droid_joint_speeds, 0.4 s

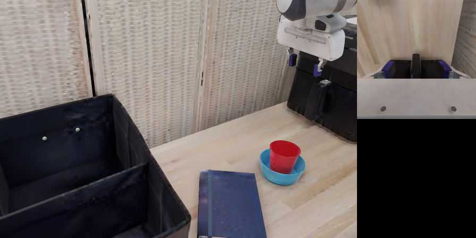R joints 0 5 -30 -131 -7 138 113, 454 -276 229, -1 -14 -99, 100 -5 -1, 78. Camera -88 508 551, 73 -47 -50, -54 -84 2

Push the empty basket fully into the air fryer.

[0.00, 0.00, 0.00, 0.00, 0.00, 0.00, 0.00, 0.01]
